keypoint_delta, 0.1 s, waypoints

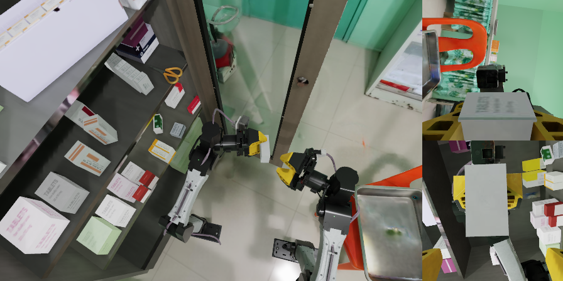R 128 798 234, -86 5 51, -5 98 -17, 84. L 72 802 314, 100 4 -3, 4 -99 15, 40. Camera 1273, -12 92 38, 99 13 0

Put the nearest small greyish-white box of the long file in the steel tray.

R500500500499503498499494500 L505506497498544489500465500
